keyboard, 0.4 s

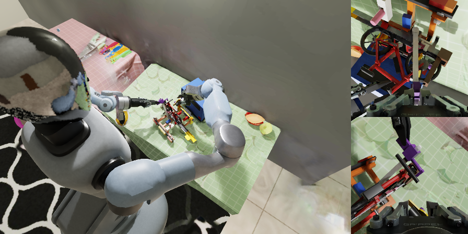R 16 961 742, -52 77 38, 6 -41 91, 28. L -101 958 725, 82 45 36, -56 47 69, 10. Camera 1122, 0 84 55, 100 0 0

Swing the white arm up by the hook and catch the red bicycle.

L> d3 f8 s4 x10
